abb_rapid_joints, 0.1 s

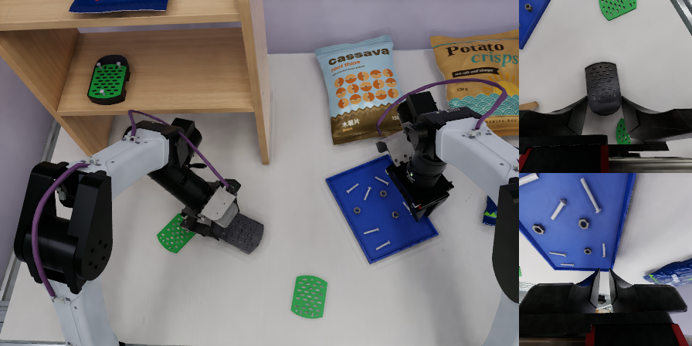R joints 12 114 79 -55 0 -16, 320 -250 40, 0 -1 -100, 46 -89 0, 18. L joints -14 119 78 -65 45 115, 296 132 34, -35 -64 -69, -85 52 -5, 66. Camera -14 -12 852, 46 9 -88, 4 -100 -8
T_ROB_R: MoveAbsJ [11.6,114.0,78.6,-55.3,0.1,-15.7], vmax, fine, tool0;
T_ROB_R: g_MoveTo 17.5;
T_ROB_L: MoveAbsJ [-14.1,119.1,78.0,-64.7,44.5,115.4], vmax, fine, tool0;
T_ROB_L: g_MoveTo 65.6;

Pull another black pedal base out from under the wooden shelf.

T_ROB_R: MoveAbsJ [11.5,114.4,78.7,-55.5,-0.2,-15.6], vmax, fine, tool0;
T_ROB_R: g_MoveTo 18.1;
T_ROB_L: MoveAbsJ [-14.8,119.6,77.3,-68.2,45.6,116.3], vmax, fine, tool0;
T_ROB_L: g_MoveTo 24.5;
